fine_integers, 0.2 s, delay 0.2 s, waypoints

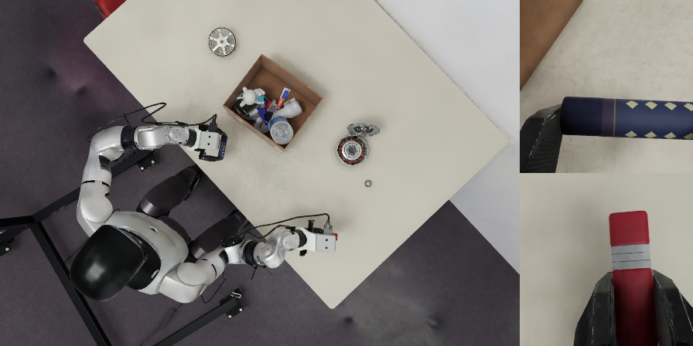R 299 -377 81, 44 -61 -66, -83 -56 -4, 21. L 330 19 89, 31 -64 -70, -89 -45 2, 66. Camera 295 -150 1186, 4 3 -100, 60 -80 0
29852,-37673,8102,22603,-12268,10539,2054,33018,1852,8904,21861,-13352,9073,6642

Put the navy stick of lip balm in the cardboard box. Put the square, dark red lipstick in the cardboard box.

34860,-33113,10901,24041,-9660,12351,0,37747,616,13861,22490,-11075,10154,2558
